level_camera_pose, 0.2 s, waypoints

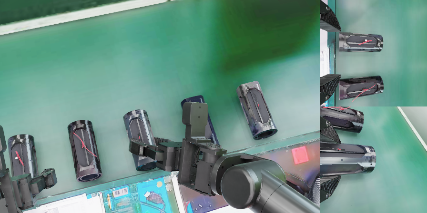R -40 934 330, -57 68 47, 82 54 21, 61. L -278 814 207, -11 90 43, 97 0 24, 80. Camera 976, 0 91 42, 100 0 0
R490733333443568547582554521061 L431703302489590543597500524080

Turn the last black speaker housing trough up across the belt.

R491735334439565546578559520056 L431703302489590543597500524081
